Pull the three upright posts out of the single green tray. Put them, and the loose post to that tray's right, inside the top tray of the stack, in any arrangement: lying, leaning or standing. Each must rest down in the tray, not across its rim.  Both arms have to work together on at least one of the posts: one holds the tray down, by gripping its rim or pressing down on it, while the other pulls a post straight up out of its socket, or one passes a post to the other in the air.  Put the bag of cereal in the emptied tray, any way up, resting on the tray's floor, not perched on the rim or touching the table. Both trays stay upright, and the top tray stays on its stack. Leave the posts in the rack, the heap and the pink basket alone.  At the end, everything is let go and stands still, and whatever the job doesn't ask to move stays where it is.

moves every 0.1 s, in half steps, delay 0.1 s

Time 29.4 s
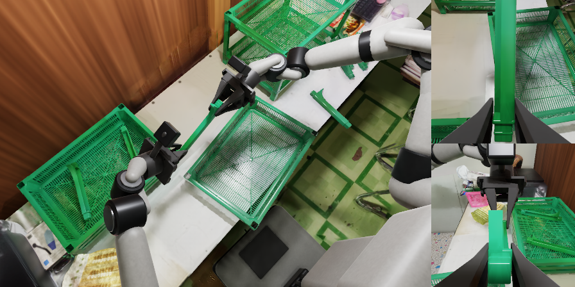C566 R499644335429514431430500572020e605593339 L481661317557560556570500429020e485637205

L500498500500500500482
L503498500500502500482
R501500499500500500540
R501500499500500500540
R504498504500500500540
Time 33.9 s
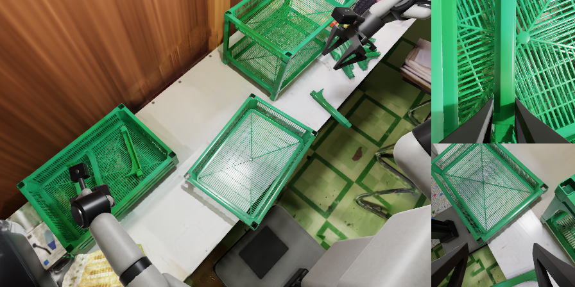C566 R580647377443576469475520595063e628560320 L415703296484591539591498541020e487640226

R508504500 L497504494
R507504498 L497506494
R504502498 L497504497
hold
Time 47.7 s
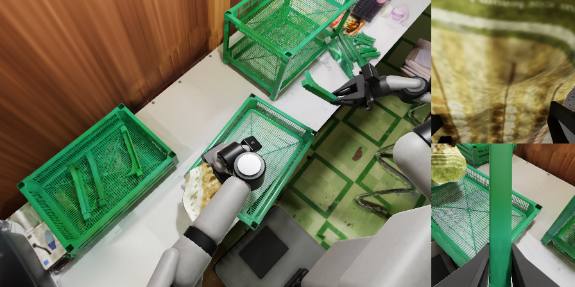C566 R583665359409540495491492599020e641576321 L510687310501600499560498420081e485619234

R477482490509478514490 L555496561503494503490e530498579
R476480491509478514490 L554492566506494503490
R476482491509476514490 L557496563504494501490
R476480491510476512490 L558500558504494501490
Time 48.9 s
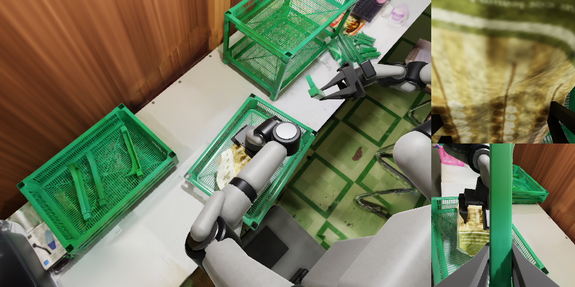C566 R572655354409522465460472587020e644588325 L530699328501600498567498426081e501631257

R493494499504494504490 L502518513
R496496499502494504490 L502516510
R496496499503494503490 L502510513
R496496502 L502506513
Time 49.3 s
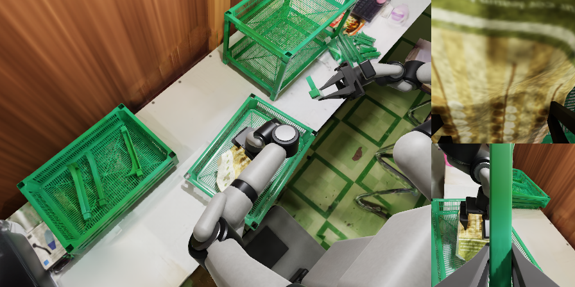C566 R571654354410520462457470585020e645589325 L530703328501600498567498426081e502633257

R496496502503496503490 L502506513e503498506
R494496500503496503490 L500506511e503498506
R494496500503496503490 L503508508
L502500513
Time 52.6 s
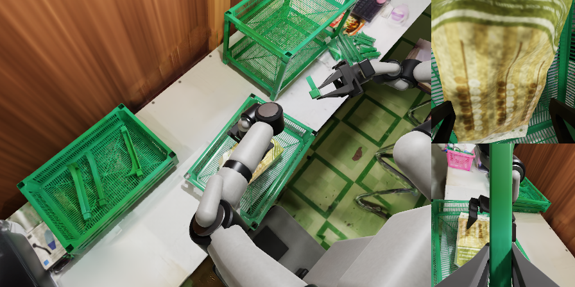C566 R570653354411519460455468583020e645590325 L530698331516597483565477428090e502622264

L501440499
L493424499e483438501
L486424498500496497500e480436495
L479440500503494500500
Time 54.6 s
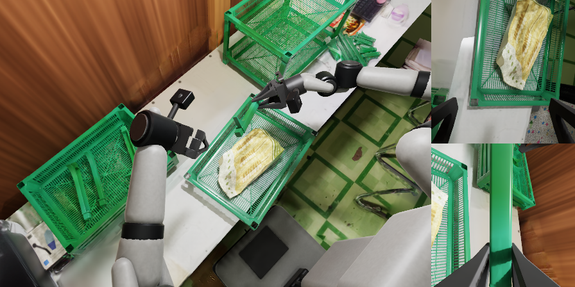C566 R525665352411540479455424547020e642622327 L485659321550584522581463454090e480610230

R423500484529500504490e467584489 L448482482505486486500e495490473
R423502484529500504490 L454484485504486490500
R423508481527500503490 L477488495505492494500
R423500481527500503490 L496500499504498496500
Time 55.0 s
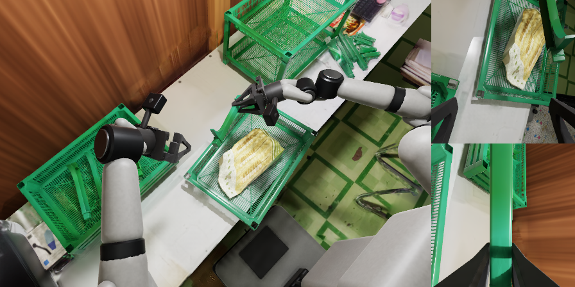C566 R510667350410541487457415530020e635636325 L475655319553579530582460460090e479610226

R423496489529500504490 L514524502
R426500489529500504490 L524538506
R454500493517502502490 L519528506
R471496496510502501490 L524532509
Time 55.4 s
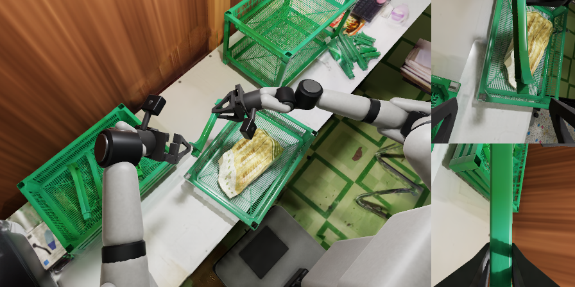C566 R497668346409541494458410515020e627644324 L477660319554578530582459460090e479612226

R477498501508502500490 L525536512
R474496498510502501490 L527540512
R484500496 L520526505
R494500500 L513520504
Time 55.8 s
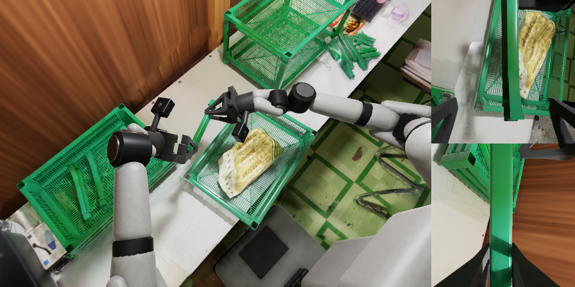C566 R494667346409541497459410510020e624646324 L481665321555578530582458460090e480616227

R497498503 L512520505
R497498503e496508496 L514522505
R497500503 L513520504
L511516502
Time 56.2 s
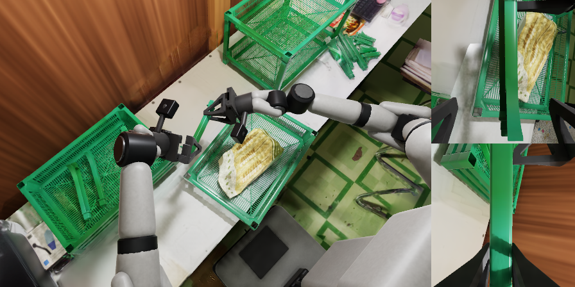C566 R493667346409542497458410510020e623646324 L483668323555578530581458460090e480618228

L509514502
L507516501
L507516501
L506516500
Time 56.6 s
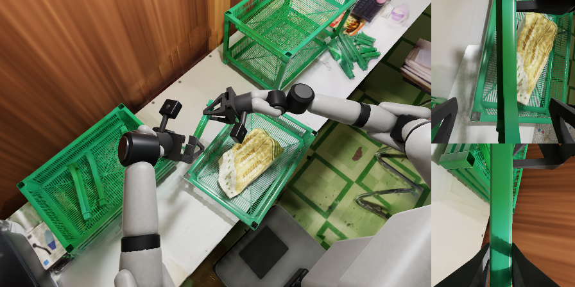C566 R493667346409542497458410510020e623646324 L484670323555578531581458459090e481619228

L504512498
L501510499
L500506500
L500506500
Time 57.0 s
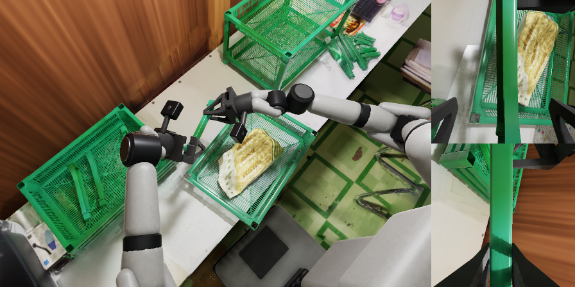C566 R493667347409542497458410510020e623647323 L485670324555578531581458459090e481620228

L501506499
L500504497
L500504497
hold
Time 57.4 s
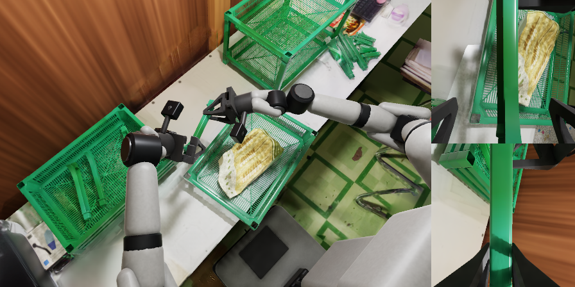C566 R493667347409542497458410510020e623647323 L485671323555578530581458460090e481620228

hold
L500500500500500500460
L500500500499500499460
L500500500500500500460
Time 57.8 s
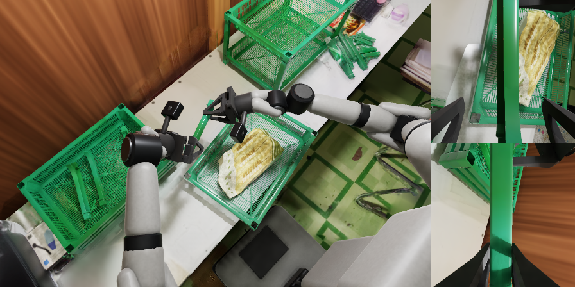C566 R493667347409542497458410510020e623647323 L485671323555578530582458460048e481621228

L500498500500500500460
L500498500500500500461
L500498500500500500476
L497500500500498500482
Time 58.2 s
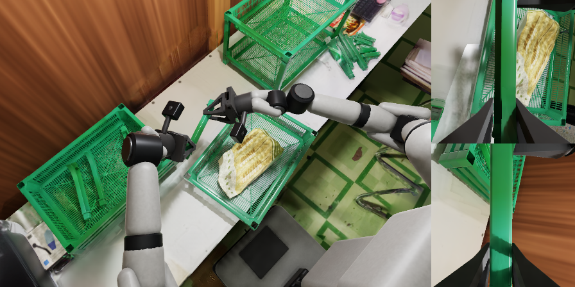C566 R493667347409542497458410510020e623647323 L485671323555578530581458460019e481621228

L497500500500498500482
L500500500500500500482
R499500499500500500540
R499498499500500500540
R503498500500500500540
R506496500500500500520
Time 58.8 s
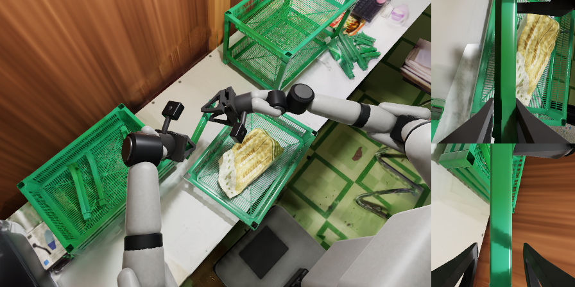C566 R493667347409542497458410510058e624646324 L485671323555578530582458460019e481621228

R527480500500500500506 L496500499
R545468501 L490500496500498500490
R555464505 L468500490499494501490
R555470502 L450502484499490504490
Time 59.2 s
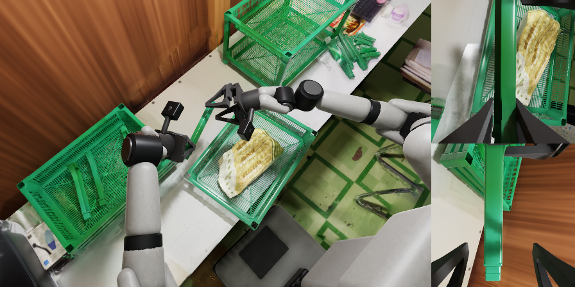C566 R500661347409541498459409509063e629642324 L484672323554578530582458461019e481620228

R543476501 L431508480499482510490
R527482500 L427510482498478514490
R517482499 L428520480496474516490
R514480499 L431526478495470514490
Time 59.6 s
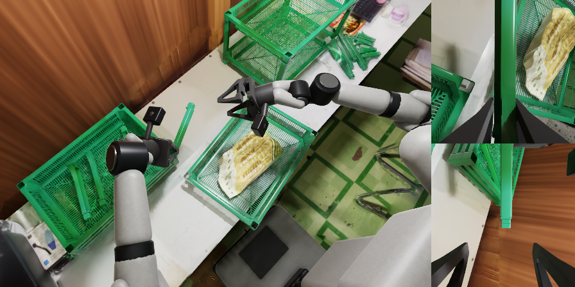C566 R507657347410543497457410509063e636636325 L468674319540584537591466477019e480621225

R513480501 L430526476495470514490
R514480499 L434526477496472513490
R514482499 L434522480498472514490
R514482499 L433524479498470514490
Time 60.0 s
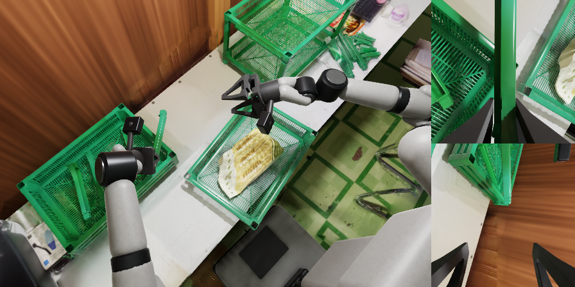C566 R509654347410543498457410509063e639632326 L455677315525587542597475495019e481625223

R514482499 L434526480496470516490
R514480499 L436526482496472516490
R513480501 L437526483496472513490
R513482498 L434526480496470513490
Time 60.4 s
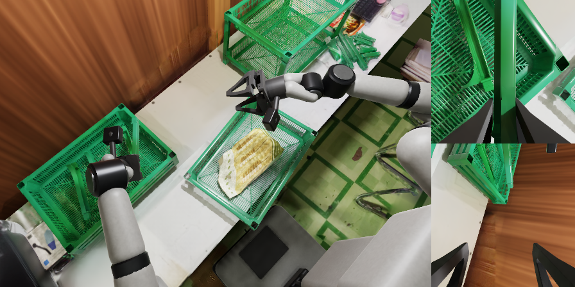C566 R512650347410543498457410509063e642627326 L441681311506590543598486516020e482630223

R513482498 L433524482496470516490
R514482499 L437524483498472514490e508516515
R514482499 L446532485498476511490e506512517
R513484498 L454536491499480510490
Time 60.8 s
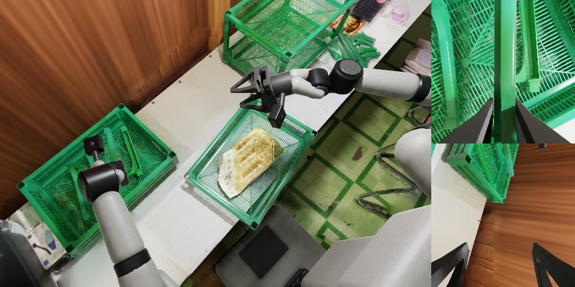C566 R515646348410543498457410509063e644621327 L427687306487591539593497537020e484634226

R511486497 L473542500500488506490
R511488500e505446507 L492550503
R508490500e503446508 L499548501
R507492498 L497536500
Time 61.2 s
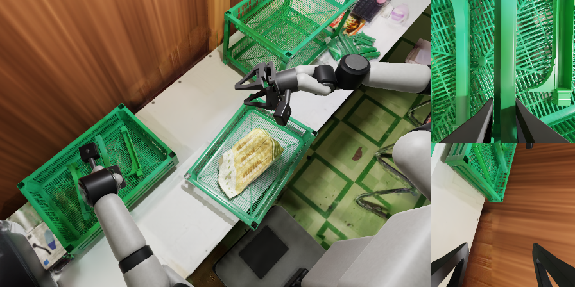C566 R517644348410543497457410510063e645614327 L424695306484591538591499542020e485636229

R504490498 L497528503
R503490500 L500524503
R503494500 L502522504
R501496499 L500518503
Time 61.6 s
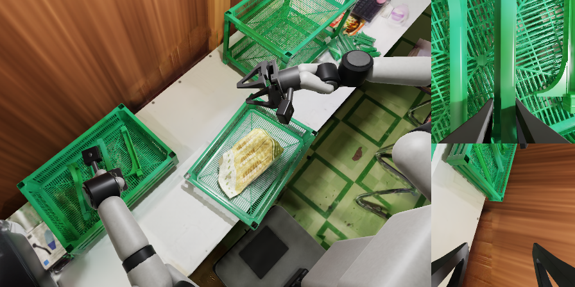C566 R518642348410543498457410509063e645607328 L423700306483591538591499542020e486638230

R503496497 L500514503
R501496499 L500512503
R501496499 L500514503
R501494499 L501516501
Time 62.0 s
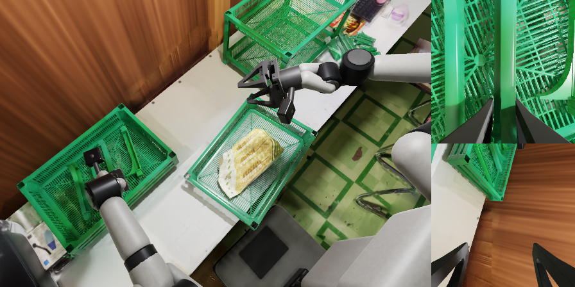C566 R518642348410543498457410509063e645604328 L423702306483591539591499542020e487638230

R501494499 L501512501
R500496497 L501508501
R498496496
R497496497
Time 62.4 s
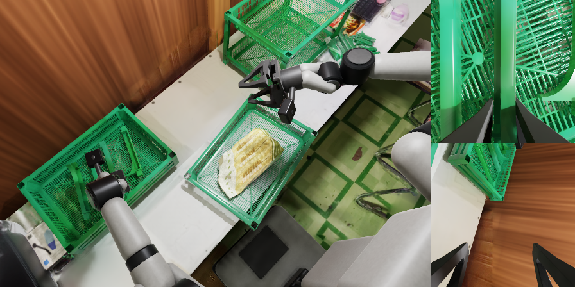C566 R519642348410543498457410510063e645602328 L424703306484591538591499542020e487639230

R497496497
R499496499
hold
hold
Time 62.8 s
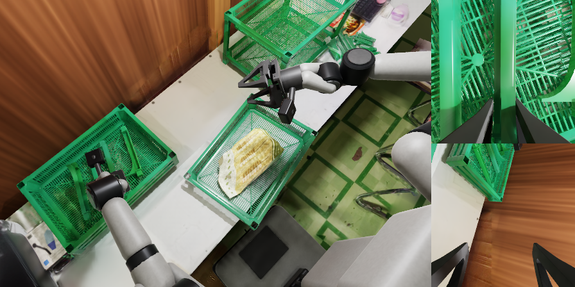C566 R519642347410543497457410510063e645602328 L423703306483591539591499542020e487639230

hold
L500500500501500501529
L500498500501498501529
L501488496500498500525
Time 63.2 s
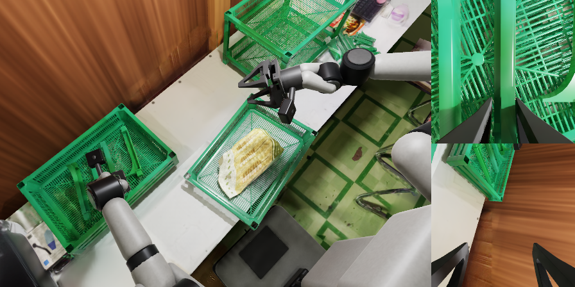C566 R519642347410543498457410510063e645602328 L424704306483591538591500542042e487639230

L503476494500500500506
L504440487
L507416474
L507394466
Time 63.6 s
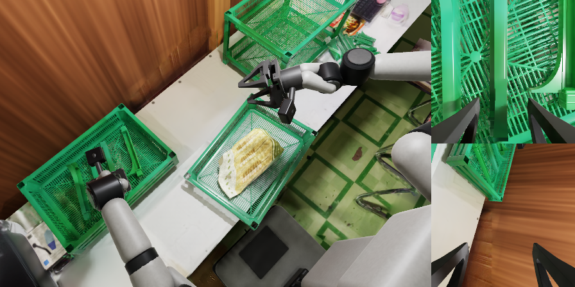C566 R519642347410543498457410510063e645602328 L426691304483591539591499541047e486638225

L510388463
L506434476
L501480487
L504506496
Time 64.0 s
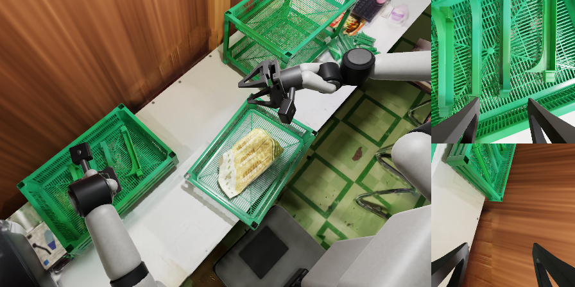C566 R519642347410543498457410510063e645602328 L425679300481590539591501542047e484635220

L506506497
L504502498
L504502498
L504502498
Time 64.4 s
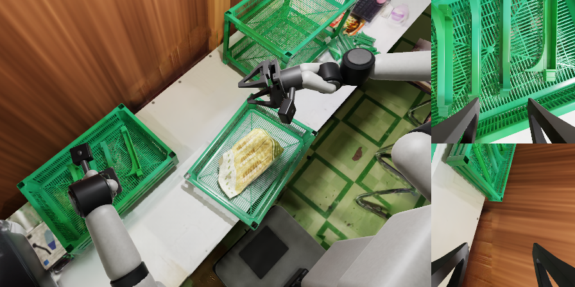C566 R519642347410543498457410510063e645602328 L426680300482590539591500542047e484636220

hold
hold
hold
hold
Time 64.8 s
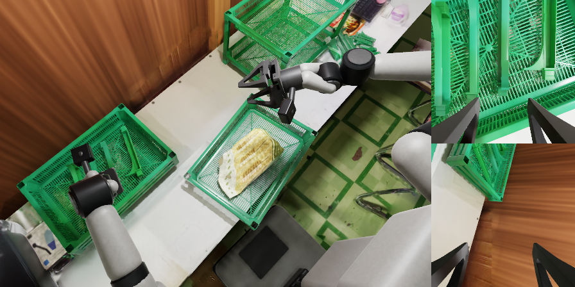C566 R519642347410543498457410510063e645602328 L426680300482590539591500542047e484636220

hold
hold
hold
hold
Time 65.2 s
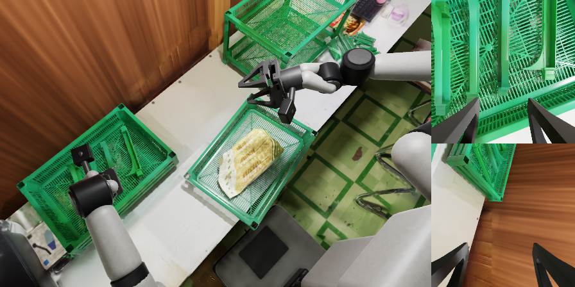C566 R519642347410543498457410510063e645602328 L426680300482590539591500542047e484636220

hold
hold
hold
hold
